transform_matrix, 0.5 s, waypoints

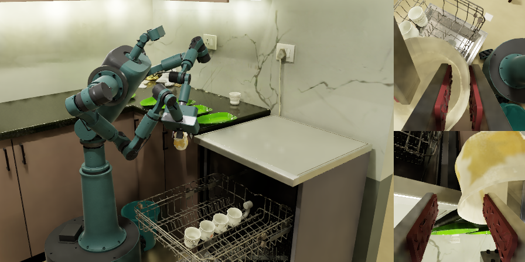R 298 -48 37, 14 63 -76, -96 26 4, 34. L 247 -32 28, -14 -51 -85, -96 27 0, 11. Camera 520 -1715 671, -10 93 -34, 99 10 0
right matrix: -0.225 -0.964 0.139 0.298 -0.730 0.261 0.632 -0.048 -0.646 0.040 -0.763 0.037; gripper: 0.034
left matrix: -0.225 -0.964 -0.145 0.247 -0.819 0.267 -0.508 -0.032 0.529 0.004 -0.849 0.028; gripper: 0.011

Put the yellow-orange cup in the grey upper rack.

right matrix: -0.217 -0.967 0.136 0.298 -0.735 0.254 0.629 -0.044 -0.643 0.036 -0.765 0.027; gripper: 0.000
left matrix: -0.223 -0.964 -0.144 0.250 -0.819 0.265 -0.509 -0.030 0.529 0.004 -0.849 0.027; gripper: 0.000
